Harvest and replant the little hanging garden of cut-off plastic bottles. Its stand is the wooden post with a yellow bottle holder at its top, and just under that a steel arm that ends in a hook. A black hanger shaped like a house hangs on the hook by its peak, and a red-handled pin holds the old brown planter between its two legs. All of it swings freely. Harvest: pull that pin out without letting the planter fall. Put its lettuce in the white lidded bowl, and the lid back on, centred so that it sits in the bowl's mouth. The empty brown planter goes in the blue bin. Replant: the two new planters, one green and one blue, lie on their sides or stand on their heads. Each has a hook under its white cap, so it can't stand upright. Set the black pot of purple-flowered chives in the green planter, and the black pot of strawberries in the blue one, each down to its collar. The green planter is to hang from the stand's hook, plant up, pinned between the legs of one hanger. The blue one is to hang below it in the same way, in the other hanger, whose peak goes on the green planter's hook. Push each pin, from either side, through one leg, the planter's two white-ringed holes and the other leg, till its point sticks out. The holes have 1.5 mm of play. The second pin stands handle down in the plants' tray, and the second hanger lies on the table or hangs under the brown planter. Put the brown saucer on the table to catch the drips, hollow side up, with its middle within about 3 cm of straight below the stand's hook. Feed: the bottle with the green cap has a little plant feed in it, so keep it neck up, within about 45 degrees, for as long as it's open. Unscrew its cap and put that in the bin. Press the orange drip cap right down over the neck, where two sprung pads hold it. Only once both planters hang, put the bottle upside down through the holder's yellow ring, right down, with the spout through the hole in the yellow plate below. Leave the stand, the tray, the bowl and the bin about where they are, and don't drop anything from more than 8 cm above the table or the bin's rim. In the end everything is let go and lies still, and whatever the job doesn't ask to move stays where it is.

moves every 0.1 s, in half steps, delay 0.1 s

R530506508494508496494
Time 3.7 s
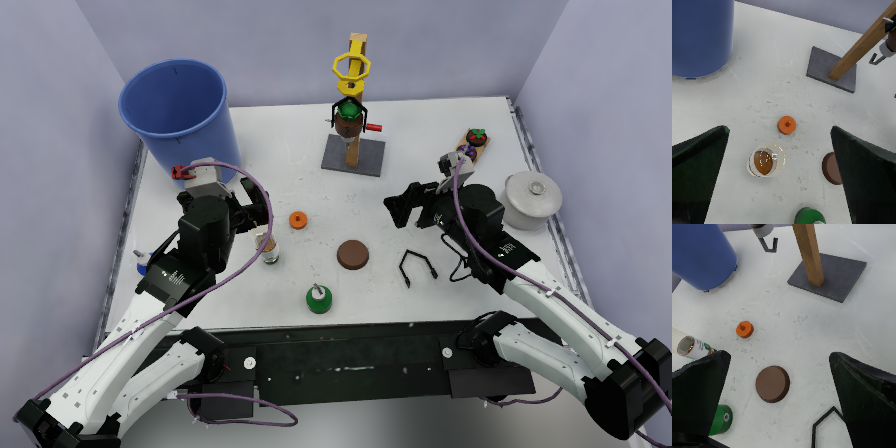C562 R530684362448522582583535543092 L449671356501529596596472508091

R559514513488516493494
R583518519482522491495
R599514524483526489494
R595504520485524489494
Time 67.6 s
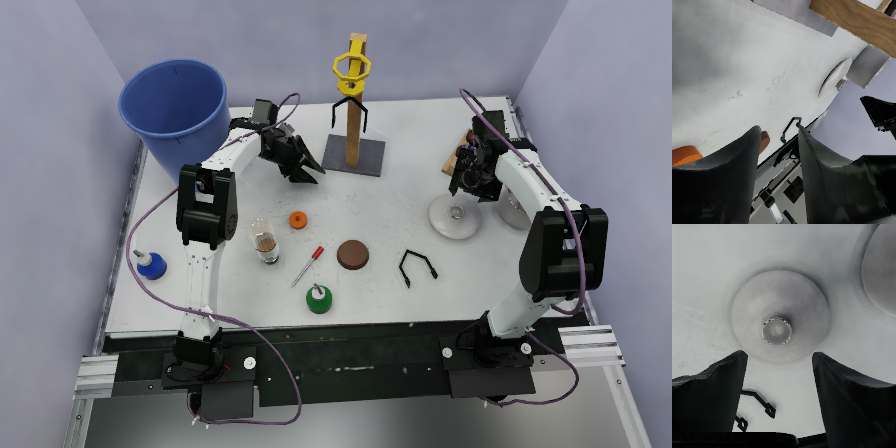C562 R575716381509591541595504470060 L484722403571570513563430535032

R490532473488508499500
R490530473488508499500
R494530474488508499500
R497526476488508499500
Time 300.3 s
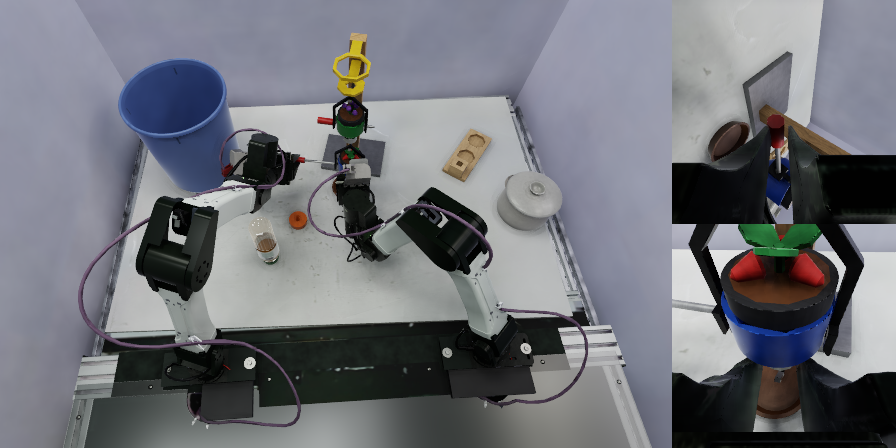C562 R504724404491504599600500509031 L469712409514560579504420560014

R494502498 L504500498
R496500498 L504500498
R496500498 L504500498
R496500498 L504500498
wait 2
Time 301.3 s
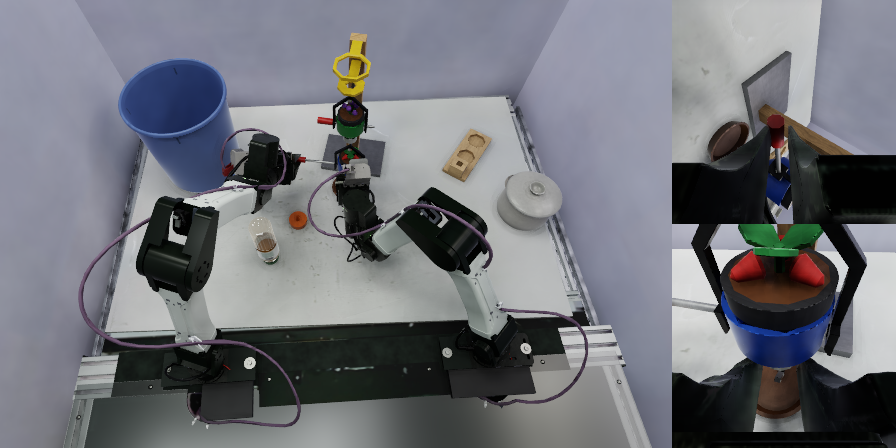C562 R504724404490504599600500510031 L470712409514559580505419559014

L538502496
L530502498
L522504501496502500490
L516506505
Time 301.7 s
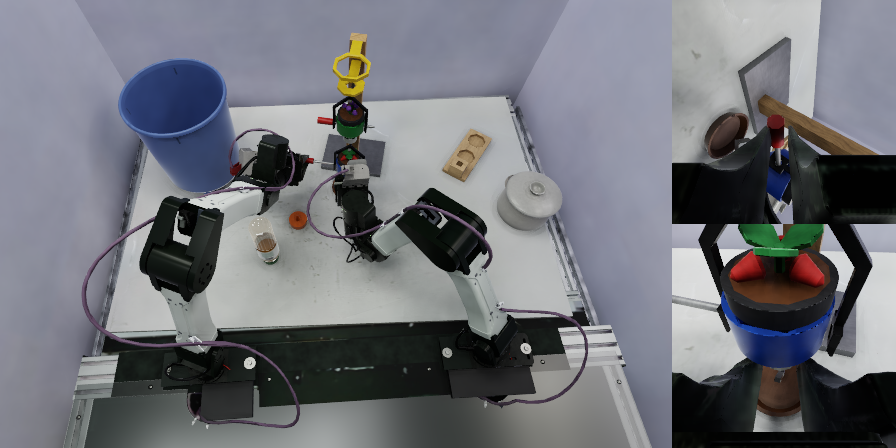C562 R503724404489504599599500511031 L475712408516558580508419558014

L518504505
L518504505
L516504505496500500490
L516504505
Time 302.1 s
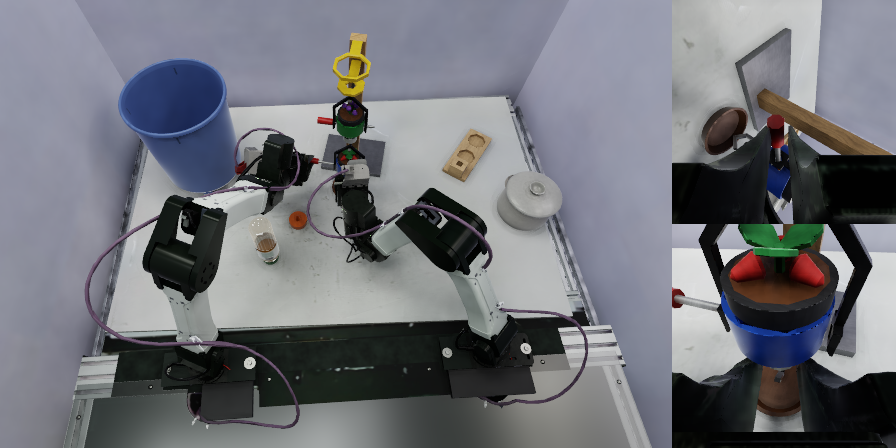C562 R503724404489504599599500511031 L478711408517559579509419558014

L514504505
L506504504
L500504506
L496504506
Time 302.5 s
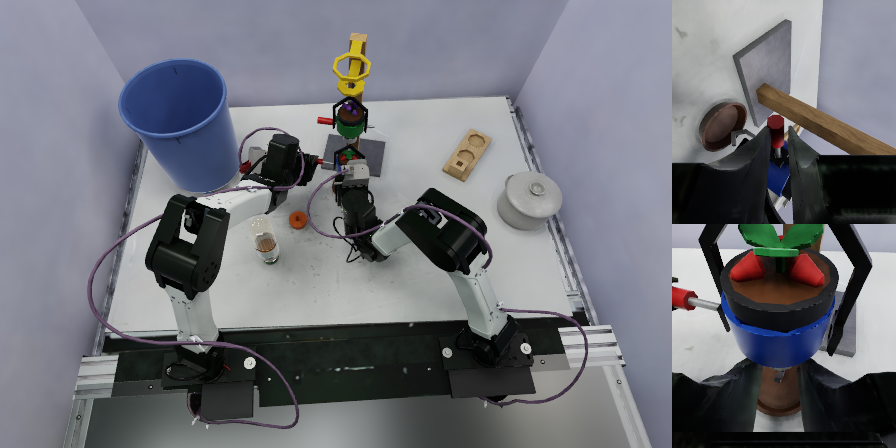C562 R503724404489504599599500511031 L481711407518559579511419558014

L496504506496496498490
L496504506496496498490
L496504506496496498490
L496504506
L496504506
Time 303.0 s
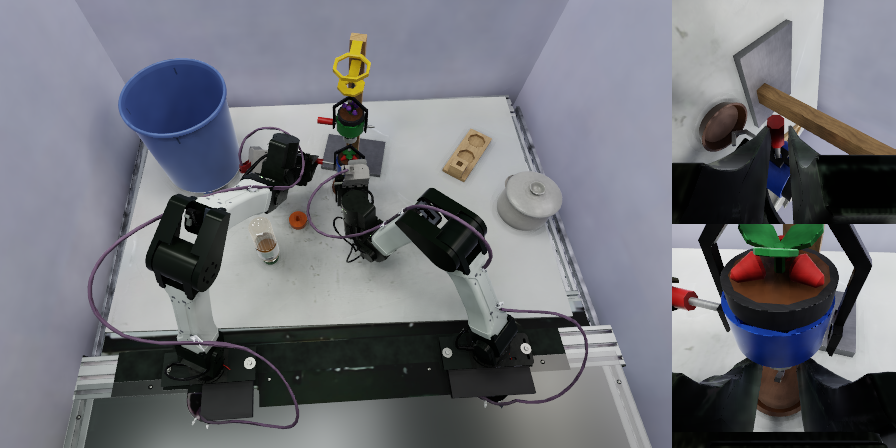C562 R503724404489504599599500511031 L481712408518559578511420558014

L496502504
L496502504
L496500504
L498500504
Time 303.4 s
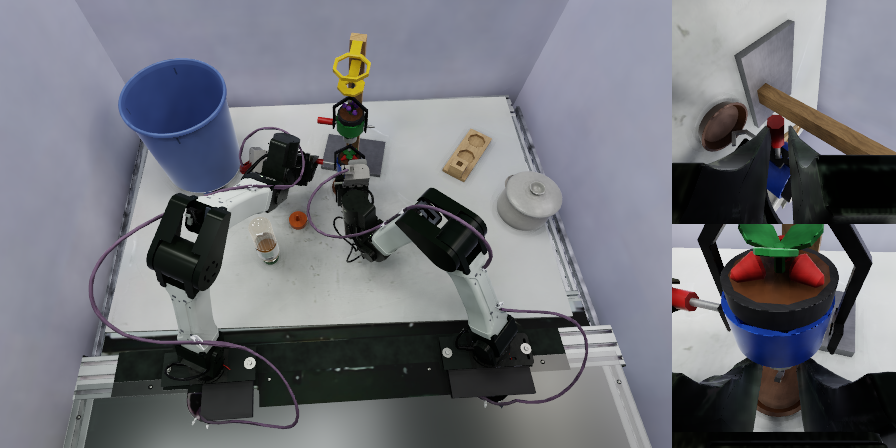C562 R504724404490504599599500510031 L481712408518560578509420559014

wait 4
L506498498502498502490
L512498495
L514498495504496502490
L512498497504496502490
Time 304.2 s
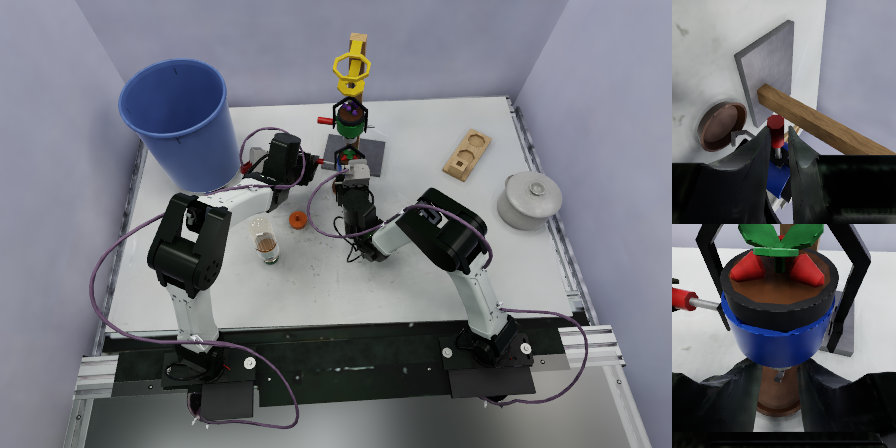C562 R504724404490504599599500510031 L482712408518560578509420559014

L512498495
L514496495504496502490
L516496495
L516496495
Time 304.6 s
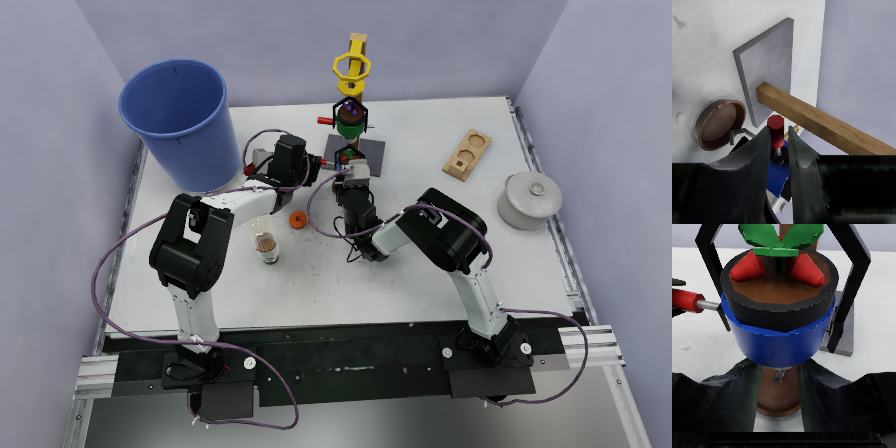C562 R504724404490504599600500510031 L483712407516559579508420559014

L510498497
L506498498
hold
hold
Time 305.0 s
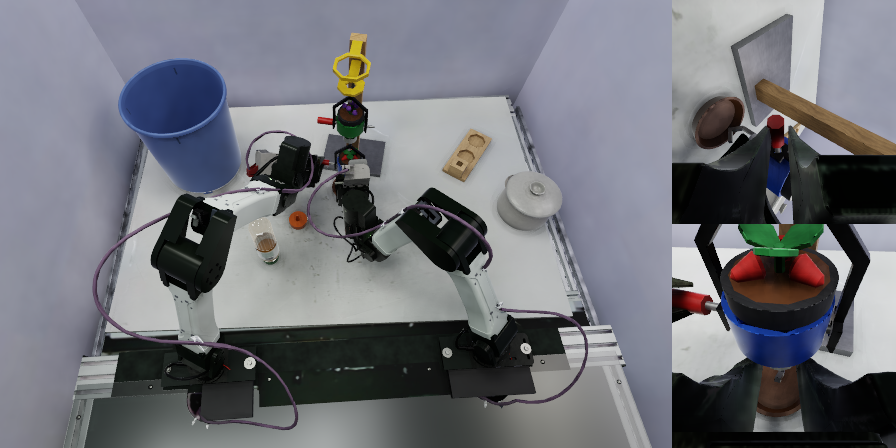C562 R504724404490504599600500510031 L485712407515559579508419558014

hold
L508500498
L514500499502502500490
L518502501500504500490
L522502501
L516504501
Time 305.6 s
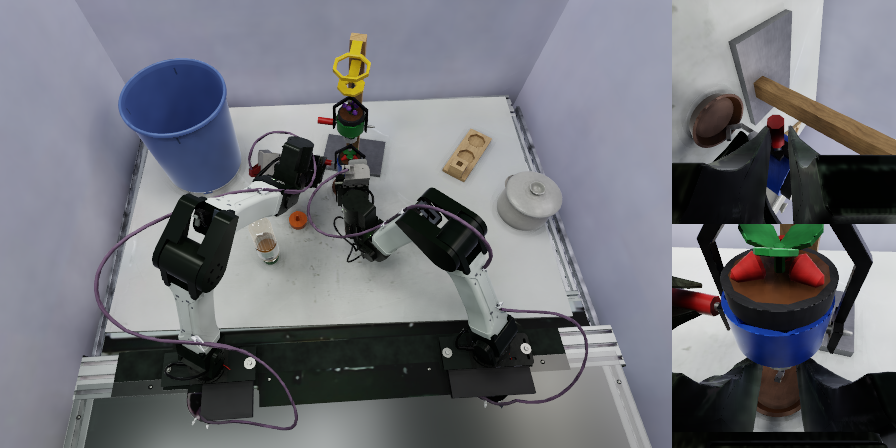C562 R504724404490504599599500510031 L487712407515559580509419558013

L508504500
hold
hold
hold
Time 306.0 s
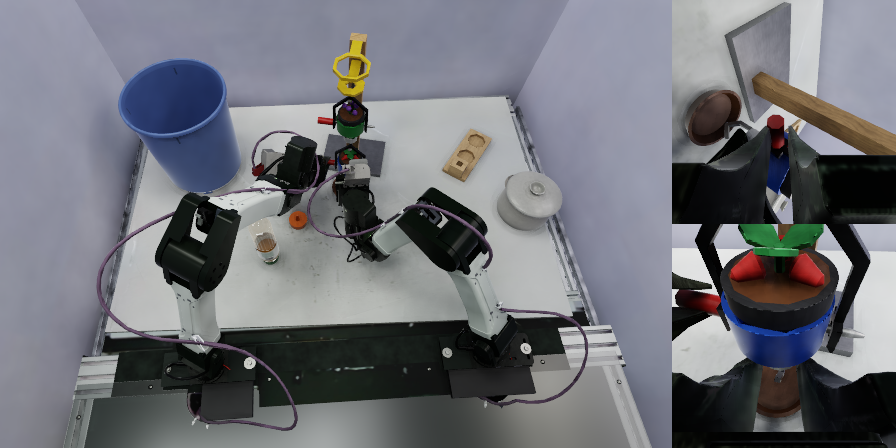C562 R504724404490504599600500510031 L488712407516558579509419558013

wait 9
R500500500500500500518
R500500500500500500518
R500500500500500500517
R504508496
R506516494494500494500 L498502496
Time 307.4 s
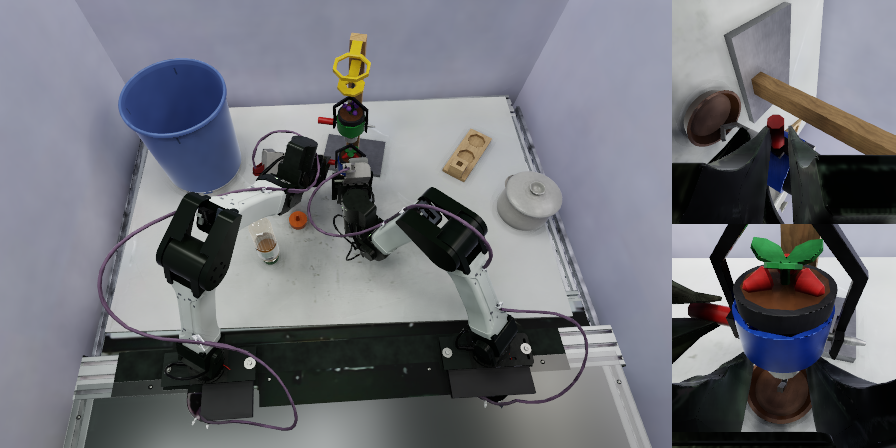C562 R503722405490502599599503510048 L489712407516558579509419558013

R506516494494500494500 L498502496
R508516470494500494500 L498502496
R509514446494500496500 L500502496
R514512427494500496500 L500502496498502500522
R515492419 L498502496498502500522
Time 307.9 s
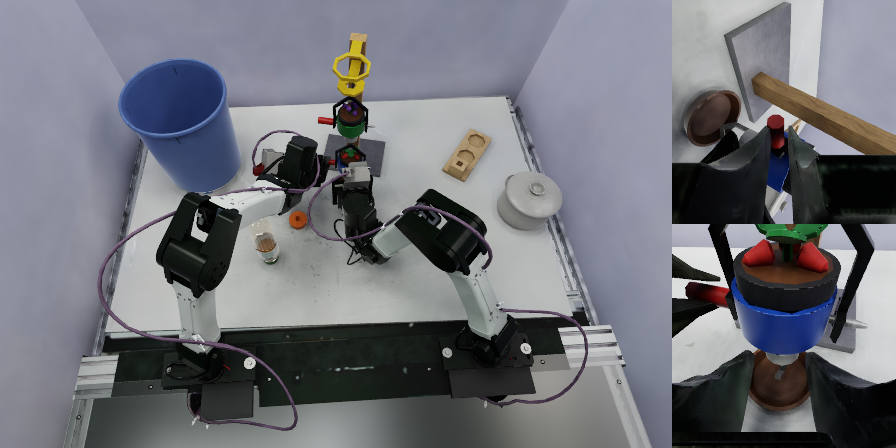C562 R503725401488505599599500512048 L489712407516559579509419558014

R510472434504504506500 L498500496498502500520
R509466448506504508500 L502498496
R493470446508498508507 L502496498
R482476433506492508507 L502496498
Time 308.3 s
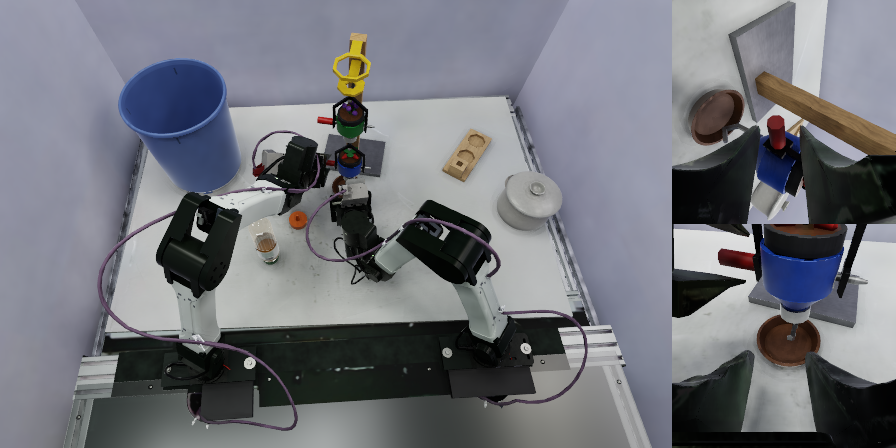C562 R502725390485506599599498515049 L489713407517560578510420559034

R474478428506488508506 L500496498
R468474422506484508507 L495488490
R468470424508486508506 L489480479
R472472422508486506500 L486472471
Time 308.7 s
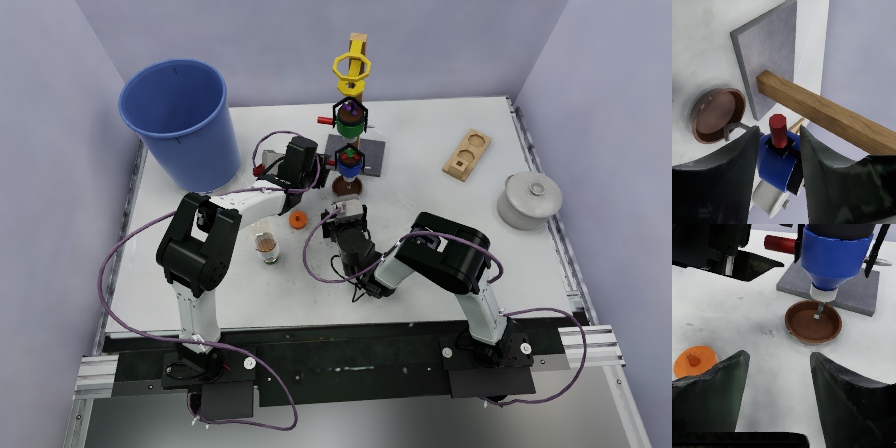C562 R495724378475504597597500525058 L489713406517560578510420560034

R483476441506492506500 L487460475
R485478439506492504506 L489452479506498496500
R483476439506490504506 L489456479506498496500
R480476429506488502505 L486464473
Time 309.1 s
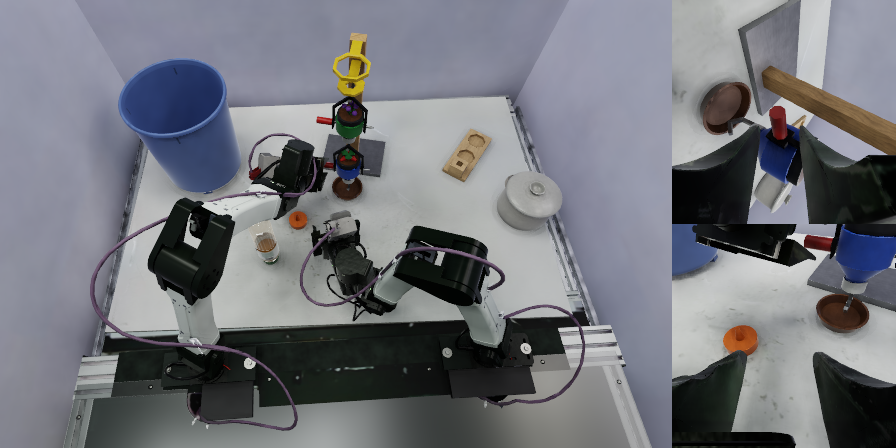C562 R489722367466501594594502534063 L487711402517560578510420560034

R485478441504492502500 L487468477
R482478439506490502507 L487468487
R482480439506490502507 L486468493504496496500
R480482433506488500505 L484472495504496498500
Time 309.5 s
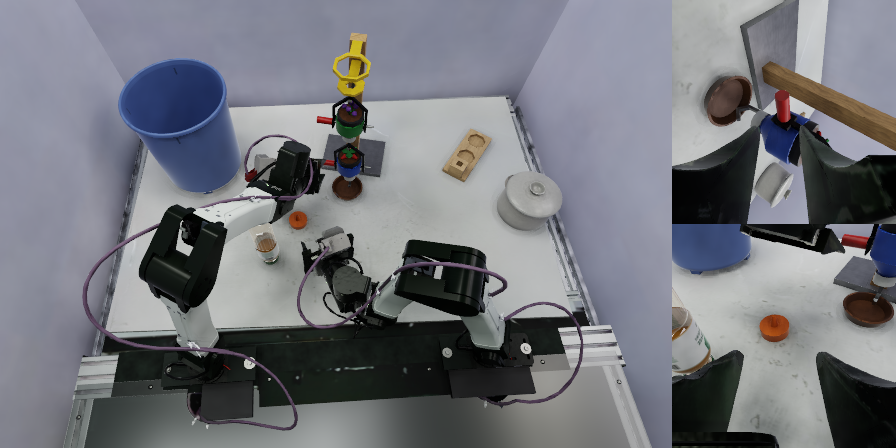C562 R483719356457499590590503543070 L486709399517560578510420559034

R485486445504490500500 L484474495
R479486443504486500507 L468460500506492496515
R475484446506484500507 L450446503508488494515
R468480438506480500506 L434434504508484492511
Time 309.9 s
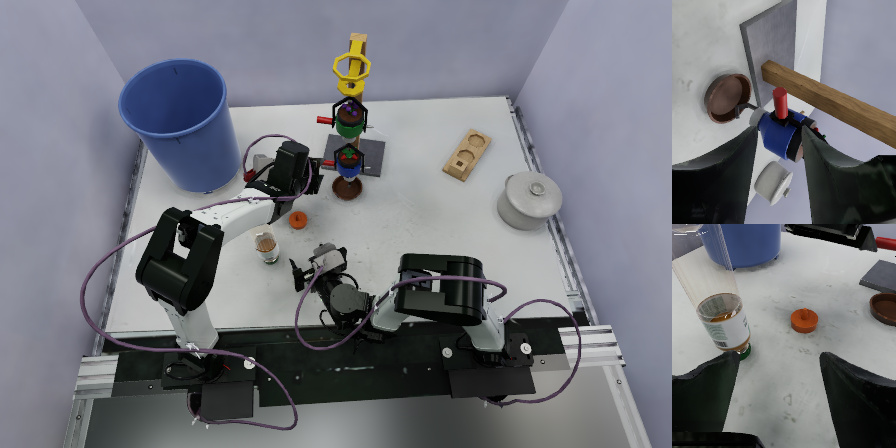C562 R477718345449496586586503551076 L484707399517560578510420559043

R475482452506484500500 L442442507508486492500
R466480466508480500500 L440440507508484492513
R459476484508476502500 L438444502506484492513
R452474491508472504500 L430444502504482492510
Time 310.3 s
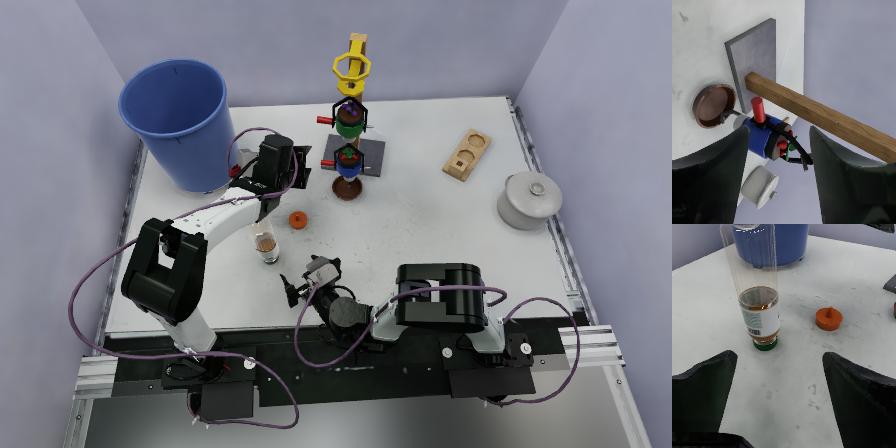C562 R472716337440494580580502560079 L477699400514556582505417556056

R458480494508476502500 L440448503504484492500
R469484516506480500500 L448452501504486492500
R476490533506484500500 L458458502504488492500
R480492541506486500500 L460460502504488492500
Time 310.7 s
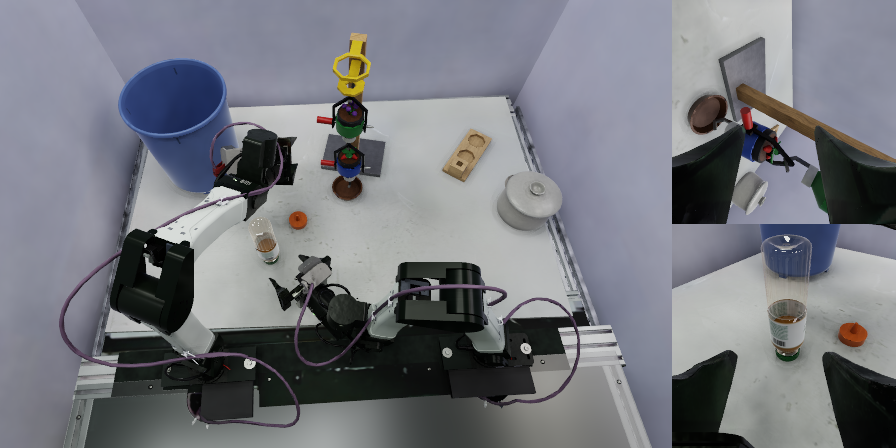C562 R466713336431491571571503570079 L468694400509555583500417555062

R482496539506488498500 L460456504507488490500
R482502527504486496500 L466456504507490490500
R485506521504488496500 L470458504506492492500
R489510523504490496500 L474462502506492492500
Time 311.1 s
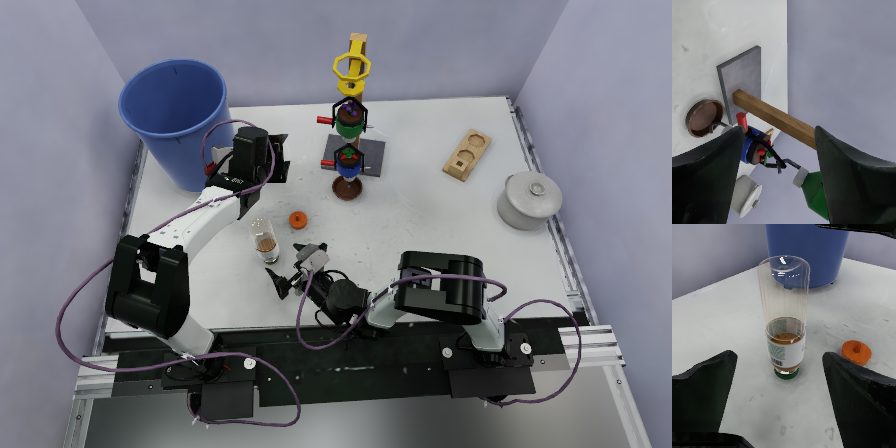C562 R463711340427488568568503573079 L464691400507554584497416555062

R491512523502492494500 L476460505506492492500
R491512525502492494500 L476458505506492492500
R491508523502494496500 L476456505506492492500
R495512520502496494500 L480458505506492492500
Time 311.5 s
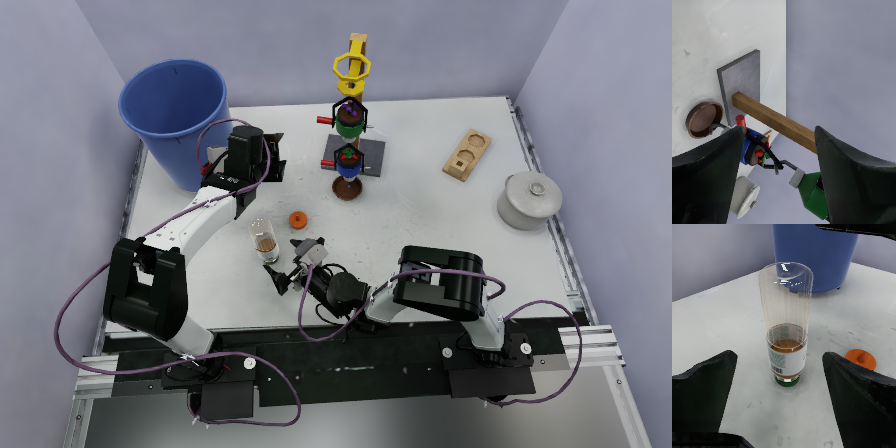C562 R462710342424487564564503577079 L462691400506555583496417555062

R497516516500498494500 L486458507508494492500
R499520512500500492500 L490458507508494492500
R501520514500502492500 L490458507510494493500
R503520514500502492500 L489458509510494493500
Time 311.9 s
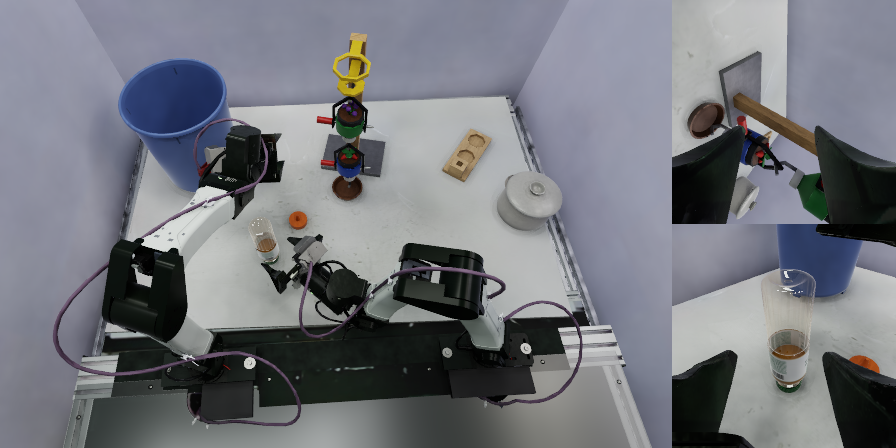C562 R461709342423486562563503578079 L461691400506556583496417556062

R503520514500502492500 L489458509510494493500
R503520514500502494500 L492460508508494494500
R501514510 L494468508508496496500
R500506504 L498480506
